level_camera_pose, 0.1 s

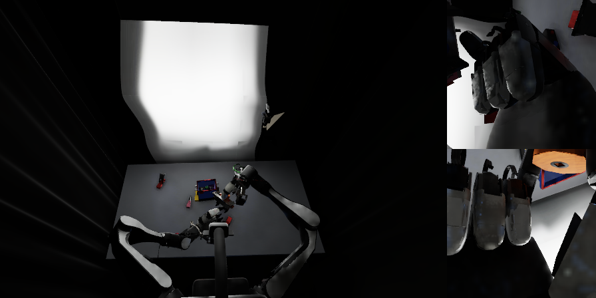R 39 969 454, -81 53 -23, -36 -77 -53, 39, tips 30 107 76, 33 42 82, 25 75 10, 40 75 -2, 55 74 -17. L 11 1006 393, 32 -65 69, 41 75 51, 54, tips 32 -114 72, 34 -34 75, 16 -73 11, 30 -72 -4, 44 -72 -18. Camera 1192, 2 79 62, 100 -3 0
R510742364419553477464423447039t500500500i500500500m500500500r500500500l500500500 L503751348532435569541575551054t500500500i500500500m500500500r500500500l500500500

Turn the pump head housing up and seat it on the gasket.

R510742364419553477464423447000t501500500 L504751352527435571542575552060t500501500
